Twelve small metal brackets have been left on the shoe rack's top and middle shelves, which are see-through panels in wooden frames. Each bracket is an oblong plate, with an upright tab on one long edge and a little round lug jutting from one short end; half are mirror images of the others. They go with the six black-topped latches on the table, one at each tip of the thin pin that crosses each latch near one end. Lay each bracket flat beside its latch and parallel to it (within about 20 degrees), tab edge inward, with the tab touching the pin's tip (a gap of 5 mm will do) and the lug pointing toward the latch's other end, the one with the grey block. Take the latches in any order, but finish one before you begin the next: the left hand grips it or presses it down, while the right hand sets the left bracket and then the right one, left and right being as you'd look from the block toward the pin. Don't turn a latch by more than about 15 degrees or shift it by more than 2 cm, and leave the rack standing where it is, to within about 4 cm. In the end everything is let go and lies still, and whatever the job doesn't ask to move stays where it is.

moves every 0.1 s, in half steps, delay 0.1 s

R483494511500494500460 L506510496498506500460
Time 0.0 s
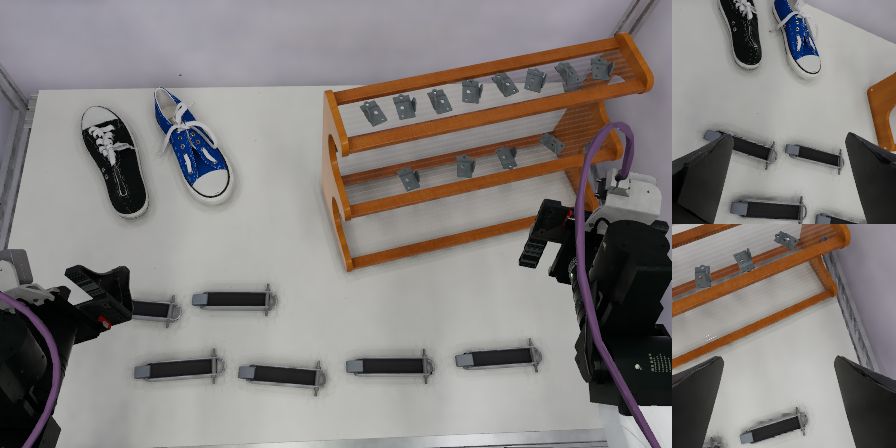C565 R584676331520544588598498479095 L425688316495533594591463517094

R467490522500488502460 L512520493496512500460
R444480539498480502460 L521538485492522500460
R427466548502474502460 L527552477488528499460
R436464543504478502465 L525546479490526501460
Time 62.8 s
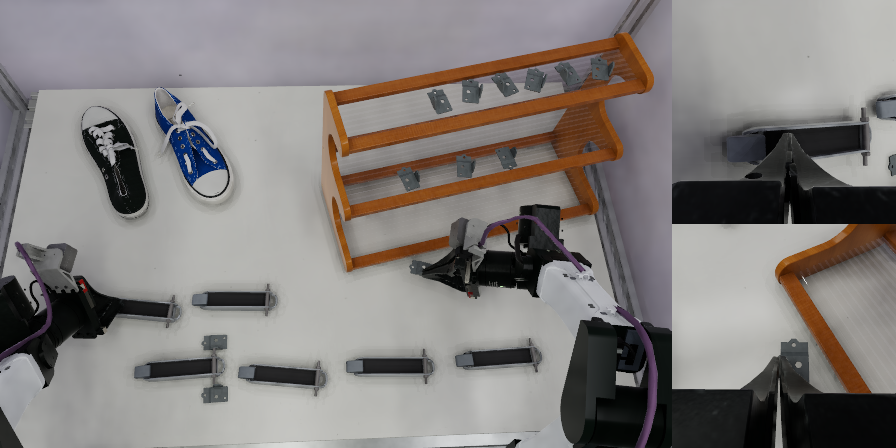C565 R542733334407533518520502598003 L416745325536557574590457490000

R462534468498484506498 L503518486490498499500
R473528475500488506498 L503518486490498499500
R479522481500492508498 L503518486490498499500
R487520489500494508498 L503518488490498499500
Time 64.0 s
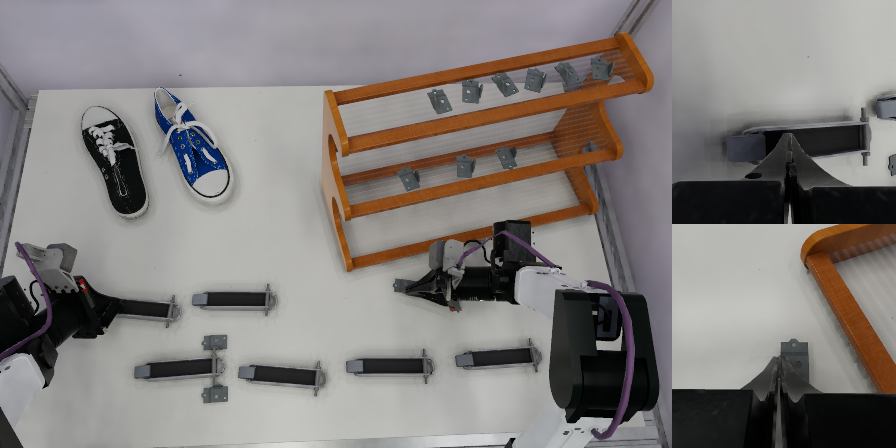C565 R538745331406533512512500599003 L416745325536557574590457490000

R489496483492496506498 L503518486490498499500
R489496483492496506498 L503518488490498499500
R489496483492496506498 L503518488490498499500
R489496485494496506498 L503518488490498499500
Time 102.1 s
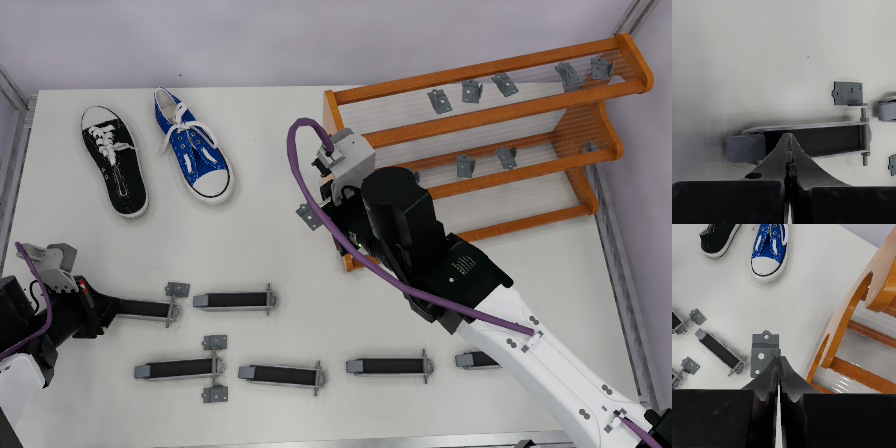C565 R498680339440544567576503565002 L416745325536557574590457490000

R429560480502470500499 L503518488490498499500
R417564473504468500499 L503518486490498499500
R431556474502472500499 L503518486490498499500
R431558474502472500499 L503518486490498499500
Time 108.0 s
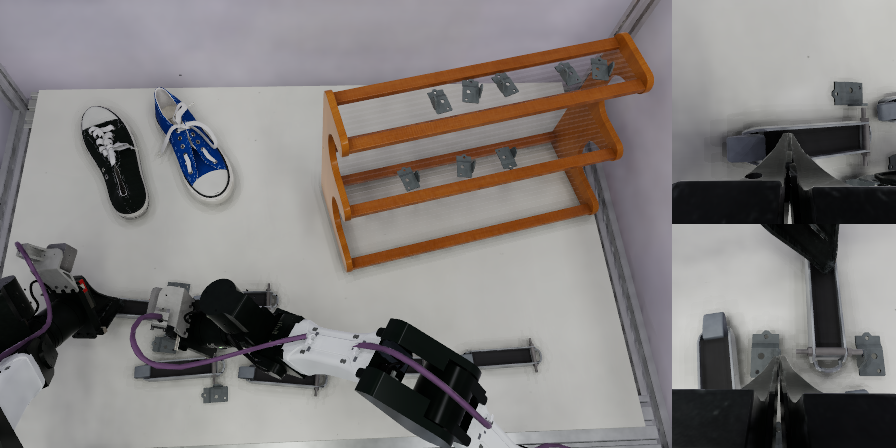C565 R437742309409540509510499600002 L416745325536557574590457490000

R504510508 L503518486490498499500
R504510508 L503518486490498499500
R503510510 L503518486490498499500
R503506514 L503518486490498499500
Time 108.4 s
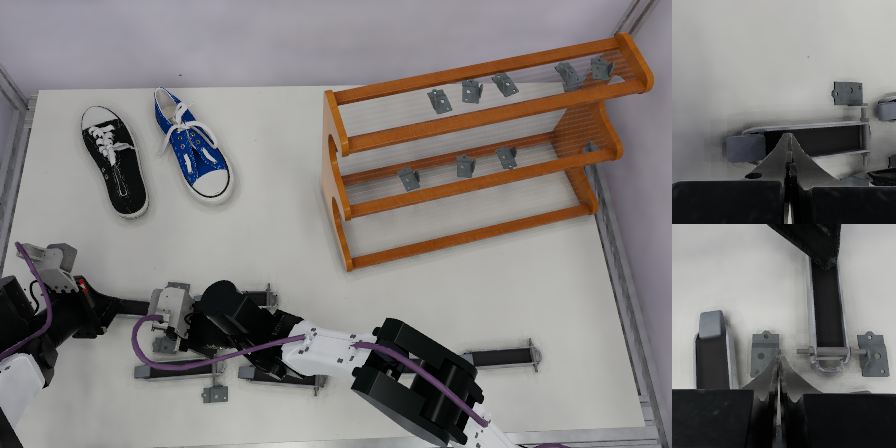C565 R437744309409540509510499600002 L416745325536557574590457490000

R503502520 L503518488490498499500
R503500524 L503518486490498499500
R502498528 L503518486490498499500
R503498524 L503518488490498499500
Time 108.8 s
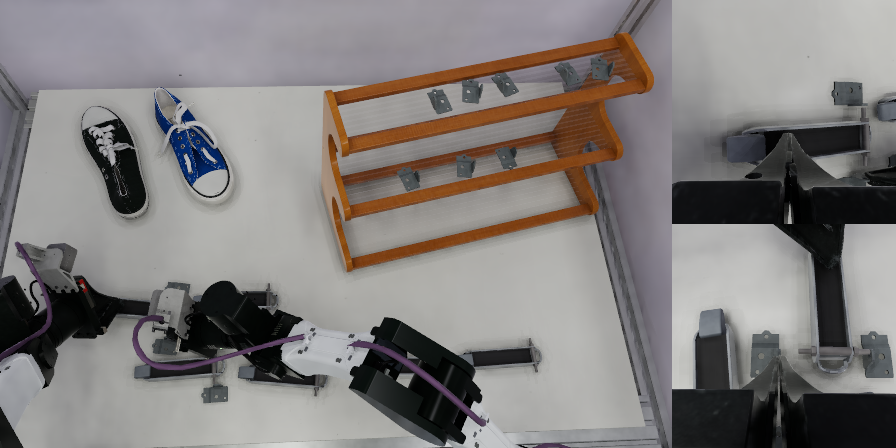C565 R436745309409540508509500600002 L416745325536557574590457490000

R503498522 L503518486490498499500
R503498518 L503518486490498499500
R503498516 L503518486490498499500
R503498516 L503518486490498499500
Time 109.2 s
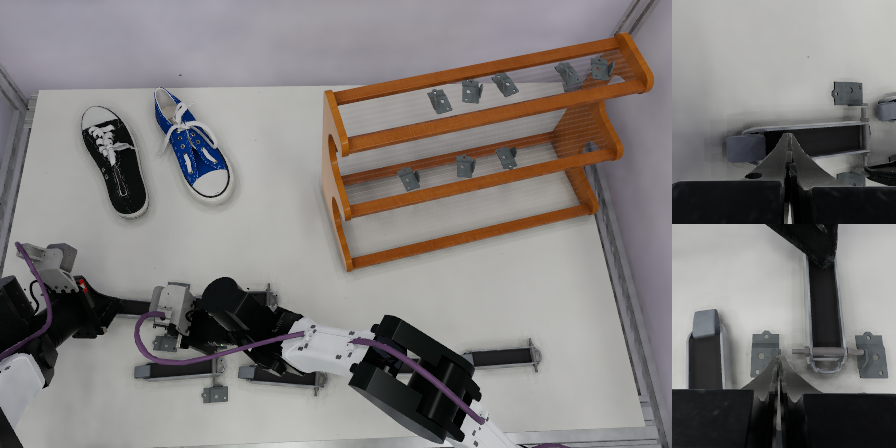C565 R437745310408539508509500600002 L416745325536557574590457490000

R503498514 L503518486490498499500
R501498514 L503518486490498499500
R502498508 L503518486490498499500
L503518486490498499500
L503518486490498499500
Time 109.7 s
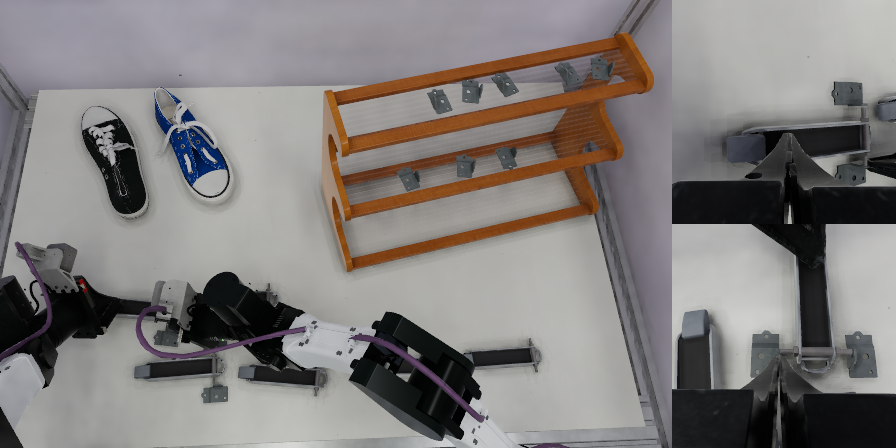C565 R437744312408539509509499600002 L416745325536557574590457490000

L503518486490498499500
L503518486490498499500
L503518486490498499500
R500498500500502498514 L503518486490498499500
R500498500500502500511 L503518486490498499500
R500500502500502500509 L503518486490498499500
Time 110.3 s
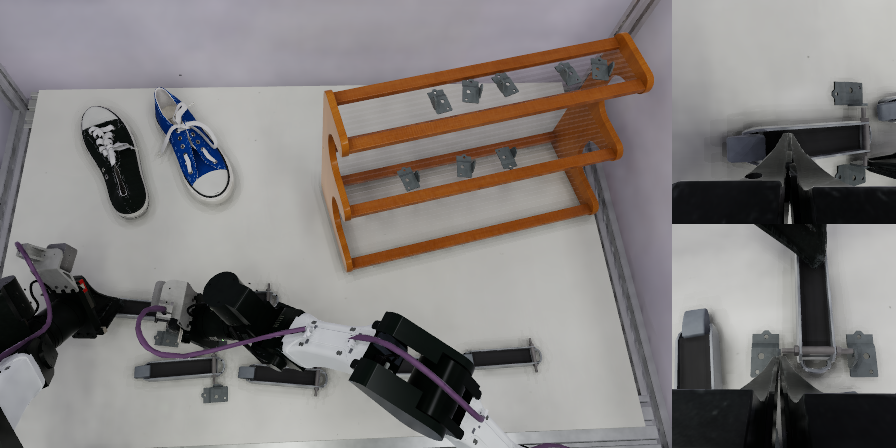C565 R437745312409540509509500600008 L416745325536557574590457490000

R502498504 L503518486490498499500
L503518486490498499500
L503518486490498499500
L503518486490498499500
L503518486490498499500
R510490501 L503518486490498499500
R518482501 L503518486490498499500
R526468499 L500502500500500500500
R530454496 L497484514508502500500
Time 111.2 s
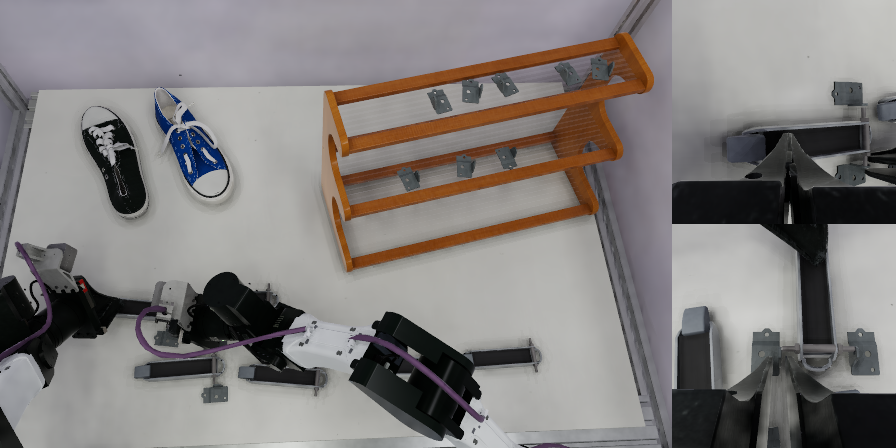C565 R438745312409541509509500600013 L416745325536557574590457490000

R542428506500502500511 L497468526518504501500
R551414515500504500511 L494452536526506501500
R565416524498506498508 L494452536524506501500
R575430528498508496500 L498454532522506501500
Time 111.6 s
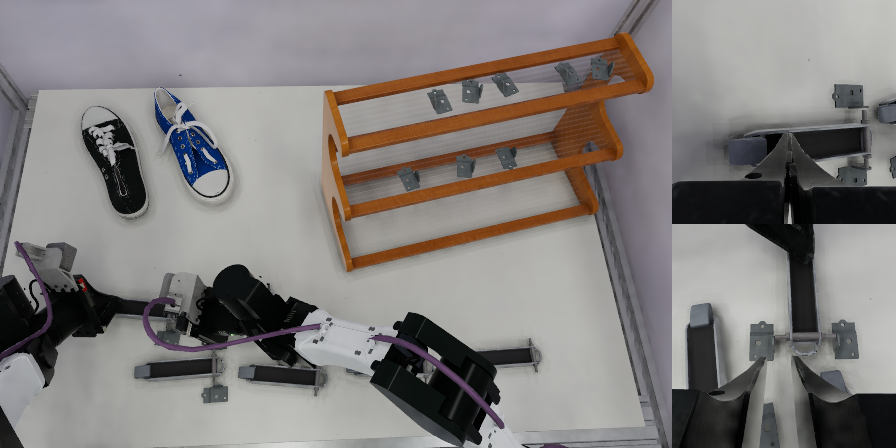C565 R443737314409540511512500599023 L416744326535556575590458489000

R577446526496506494500 L501458526518506499500
R579458520494506494500 L501460524518506499500
R579460518494506494500 L501460524518506499500
R581458516496506496500 L501460524518506499500
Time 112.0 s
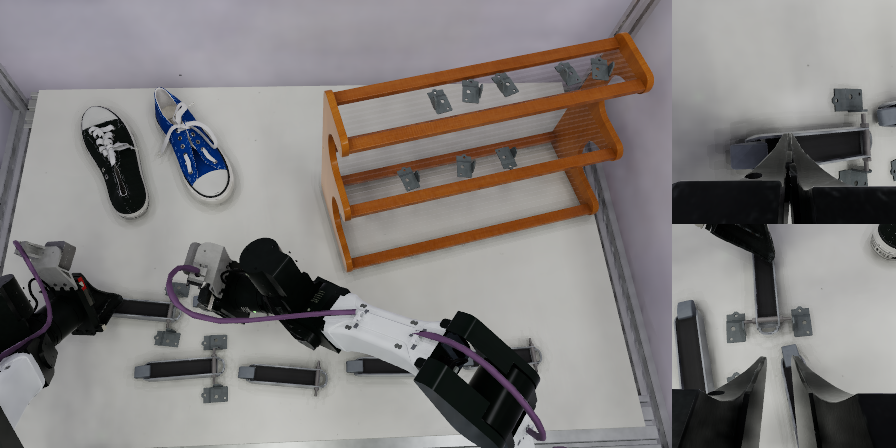C565 R453727322410541518520500598023 L415744327536555576590458488000

R560466507 L499464522514504501500
R560466507496502498500 L497470518512502501500
R564468507496504496500 L495476514508500500500
R578468510494506496500 L498484508
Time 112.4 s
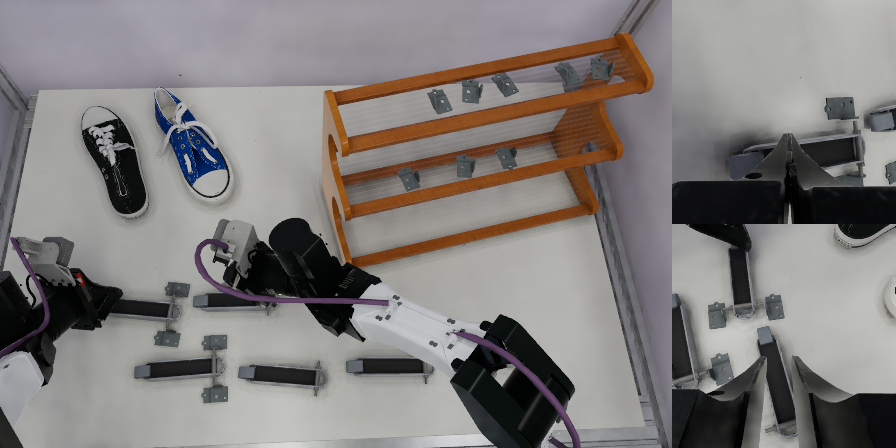C565 R462720327412541524526500597023 L416741329538551577590459484000

R562472501 L498490502
R566466506498504498500 L498494500
R568470506496504498500
R578472504494504496500
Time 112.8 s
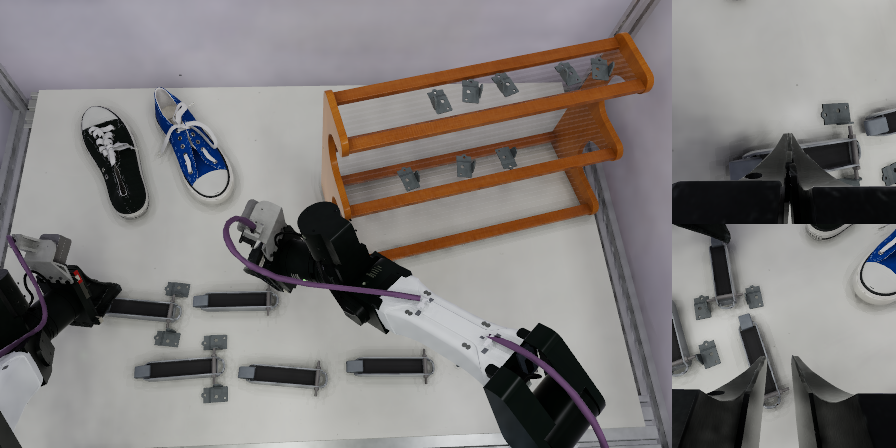C565 R472714332413541529532500595023 L416739330538549579590459483000

R560476497 L498506498
R564472503496504498500 L498506498
R564474501496504498500 L498506498
R572472504494506498500 L500506498
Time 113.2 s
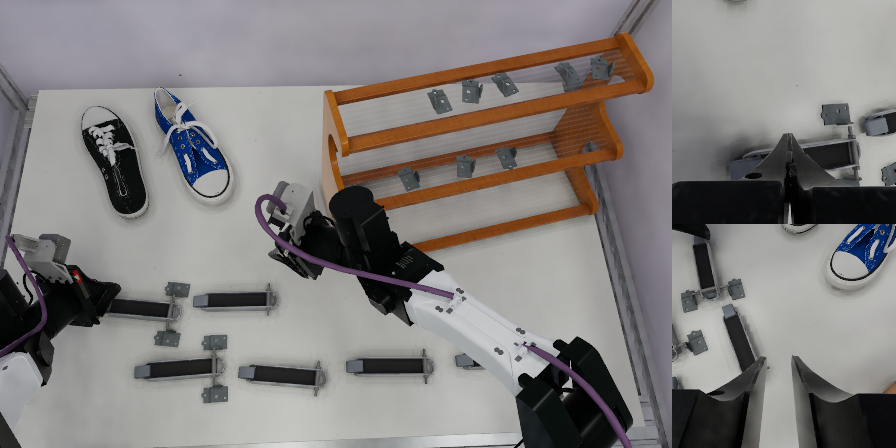C565 R482708336415541534538500593023 L416738330538549579590459483000

R558478497 L500506498
R562474501496504498500 L500504498
R560474501496504498500 L500506498
R568466506496506498500 L500504498
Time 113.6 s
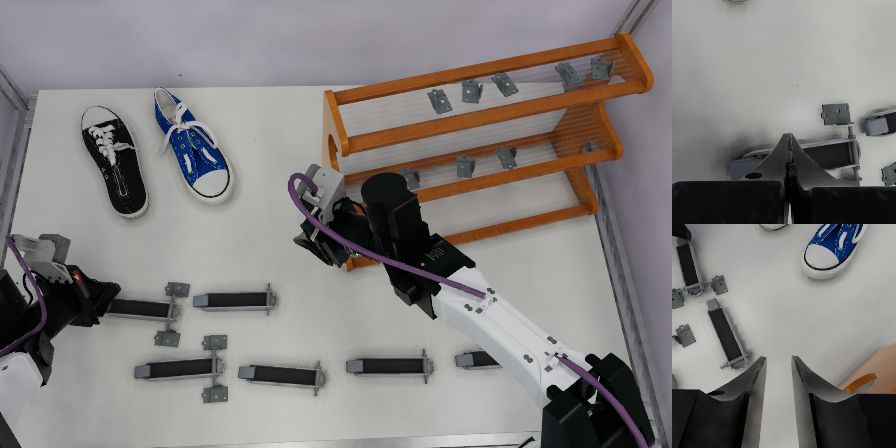C565 R492703340418541540544501590023 L416738330538549579590459483000

R552468503 L500504498
R556458507500504502500 L500498498
R554450509500504502500 L500492498
R563442513502506504500 L500486500
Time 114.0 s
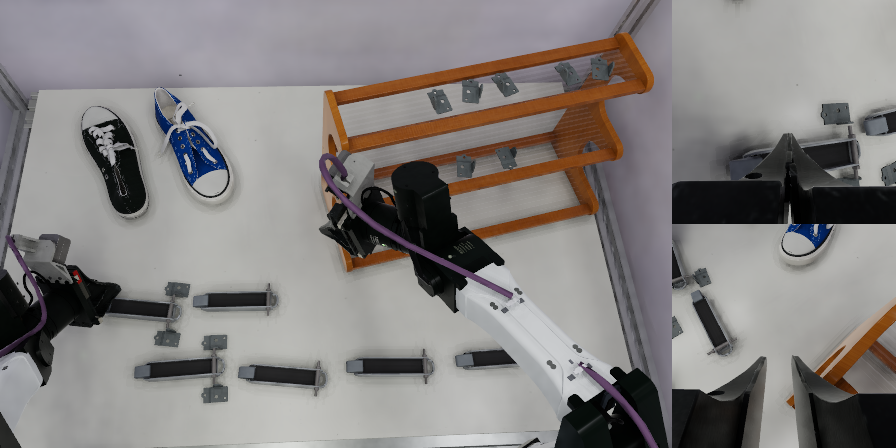C565 R502700344421543544550502587023 L416739330538549578589459483000

R548446509 L500484502
R552446507504504504500 L504478502
R552448505502502502500 L508474500500500502500
R562446509502504502500 L514472501
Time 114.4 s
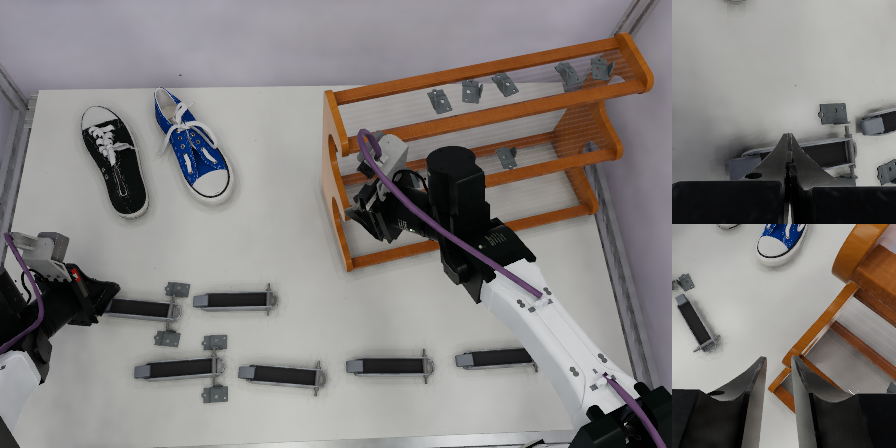C565 R511694348424541550555501583023 L416737330538550578589458483000

R550452507 L512476501
R552452505502504504500 L518486501494498502500
R552454501502504504500 L522496499488494503500
R562448507502506504500 L526498499484490503500
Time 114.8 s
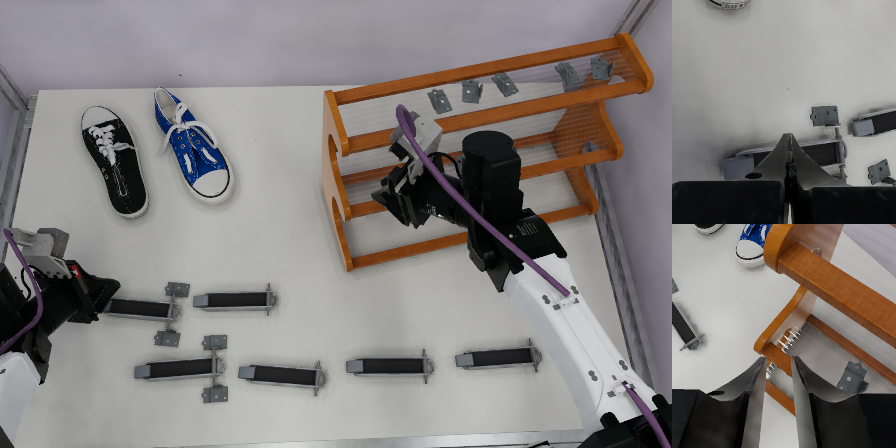C565 R521688352427540555561501579023 L417734330537551578590459484000

R550454505502504504500 L520498499488490503500
R552452505504504504500 L528498498484486503500
R550454503502504504500 L538502498480484505500
R562450507502506504500 L556502499476482507500
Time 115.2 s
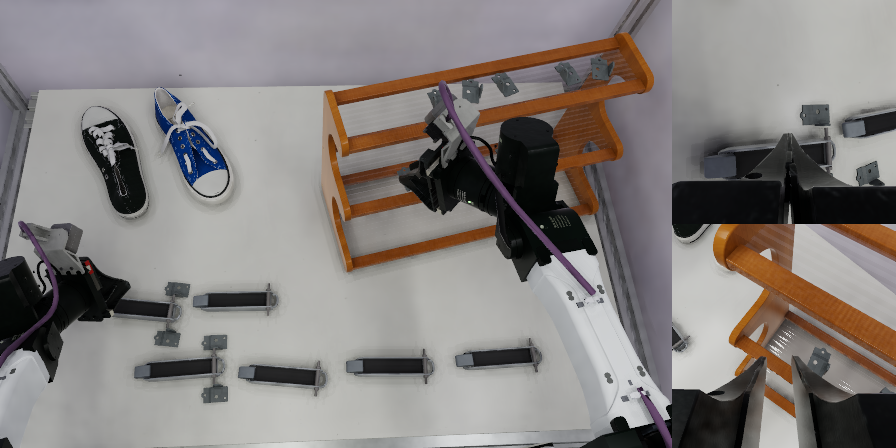C565 R530682356430538561566501575023 L422735330535557575590459490000

R550456505504504502500 L540498500482484505500
R550460509504506502500 L544496500484484505500
R547470511500504502500 L552492499486486507500
R557464519500506504500 L570488502486488507500
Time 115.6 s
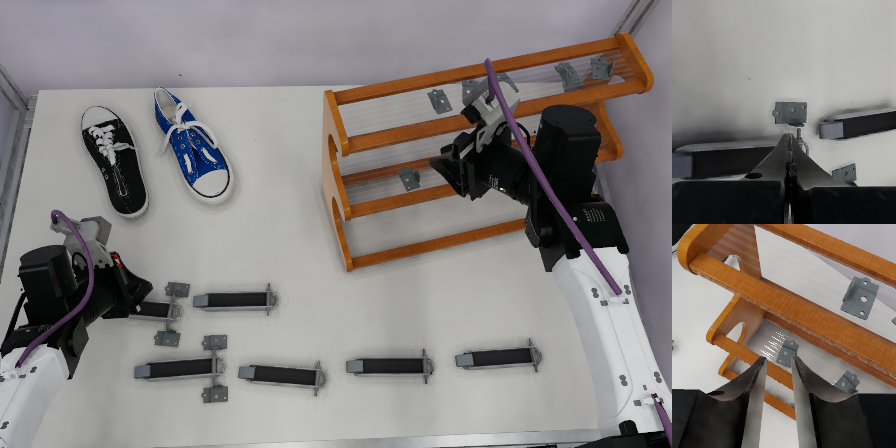C565 R541676360435536567572500570023 L431735330531565570591460496000

R547472519 L558486501490492505500
R549484525498506502500 L548488503492490506500
R547496525496506502500 L546494501492490506500
R556488533496508504500 L560494501490492507500
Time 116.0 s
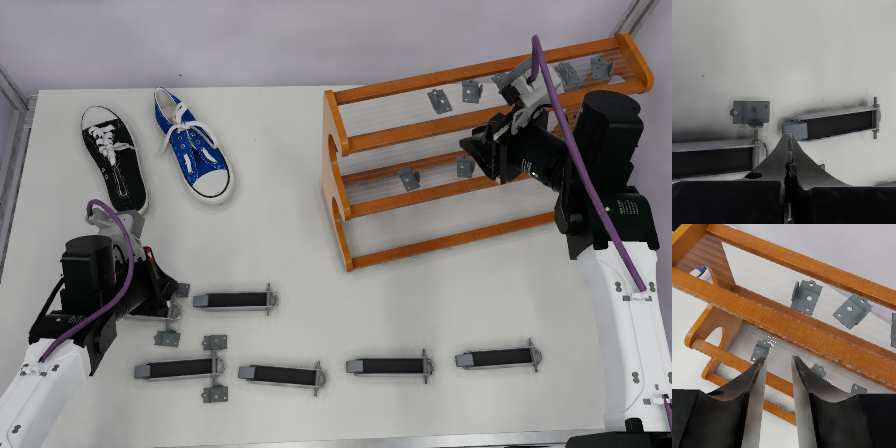C565 R550669364440533573577499564023 L442733330530569566592461498000

R547490527498506504500 L552496501492496506500
R548488531498506504500 L538506502492494506500
R546492531498506504500 L528516498490492505500
R556488541498508504500 L534520496490494505500
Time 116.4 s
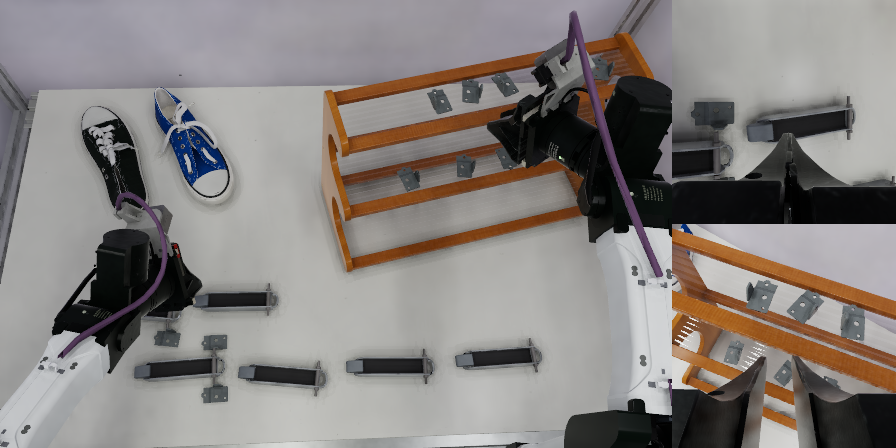C565 R560666370445532577581498558023 L451731330530571564593463498000

R544494530498506504500 L532512498494496504500
R548496533498506506500 L518516501496496504500
R548498533498506506500 L504522504498494504500
R558490543500508506500 L504528504498496504500
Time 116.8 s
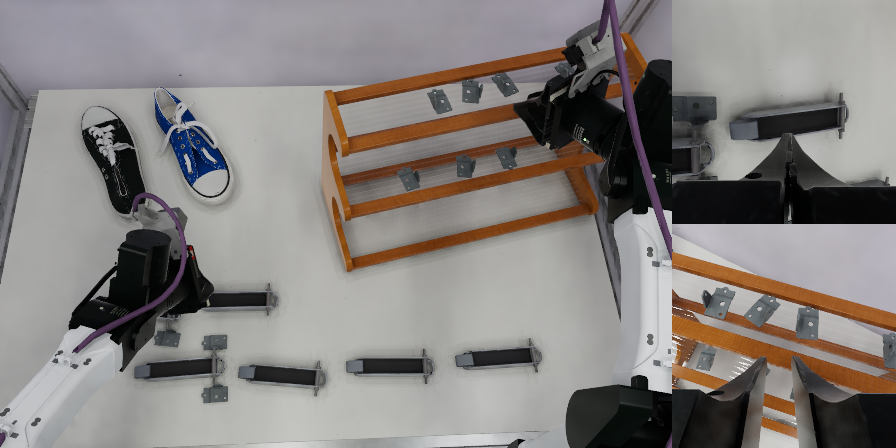C565 R570664376451530581585497553023 L456733328529573561593463499000

R544496532498506506500 L504524504
R548498533496508508500 L504516504
R546500533496508508500 L502512504
R552496539498508508500 L502512504
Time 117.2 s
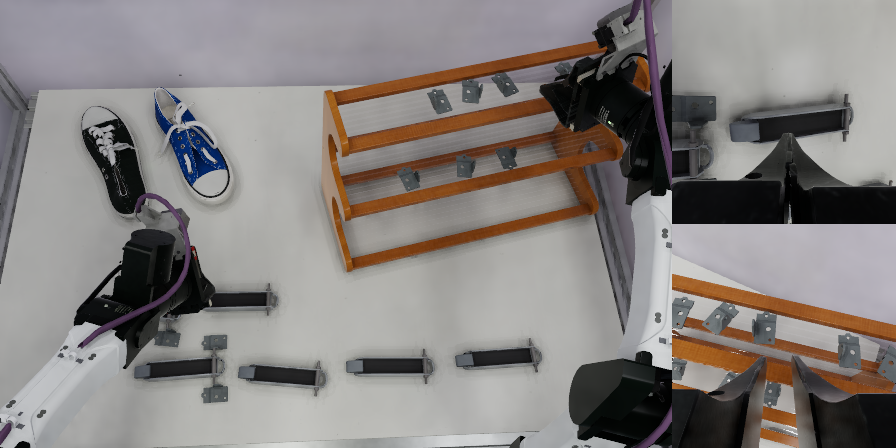C565 R580662382456528585588496547023 L456735329529575560593464500000

R538504530498506508500 L502512502
R537510524496506508500 L500512502
R525512519496504508500 L500512500
R525504521498504506500 L498512498
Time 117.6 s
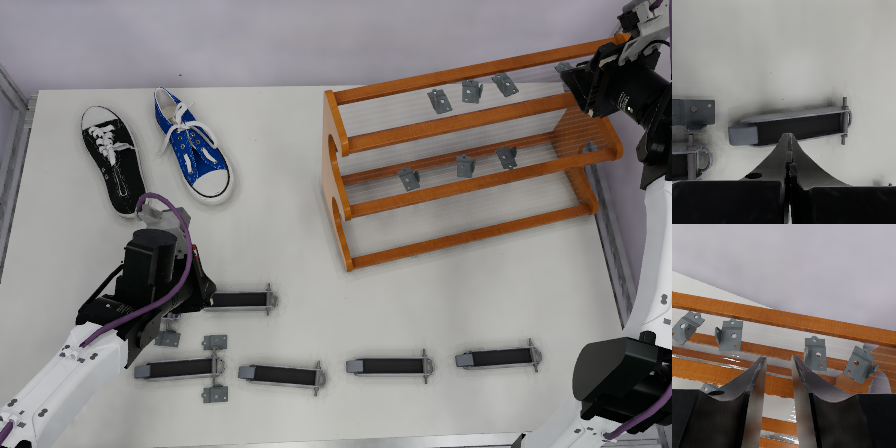C565 R587661387460527588591497542023 L457735329528574561593464500000

R521508521498502506500 L498510496
R521508517498502506500 L498508496
R513510513498502506500
R507512510498500506500
